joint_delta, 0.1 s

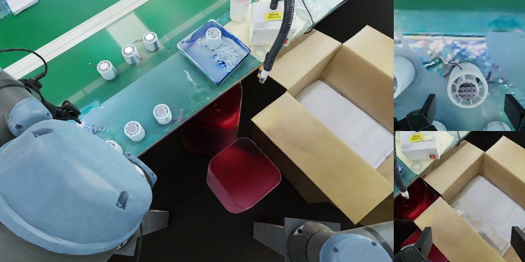R joints -73 -55 -111 -76 82 14, 379 -369 425, 48 -1 -88, 0 -100 1, 87. L joints -33 -74 -140 -56 90 12, 277 490 94, 0 0 -100, 70 -71 0, 78. Camera 69 2 763, 33 9 -94, 11 -99 -6

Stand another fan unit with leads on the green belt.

R500500500500500500501 L500489492518501500499
